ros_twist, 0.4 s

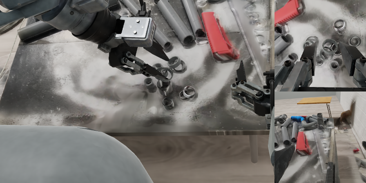R 416 -213 116, 95 14 -29, 14 -99 -3, 101. L 443 -16 60, 9 -48 -87, -98 11 -16, 35. Camera -3 -199 699, 50 29 -82, 15 -96 -25

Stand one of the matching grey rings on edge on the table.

right_twist: {linear: {x: 0.000, y: 0.000, z: 0.000}, angular: {x: 0.00, y: 0.00, z: 0.00}}
right_gripper: {position: 0.101}
left_twist: {linear: {x: -0.002, y: -0.003, z: -0.033}, angular: {x: 0.00, y: 0.02, z: 0.00}}
left_gripper: {position: 0.034}
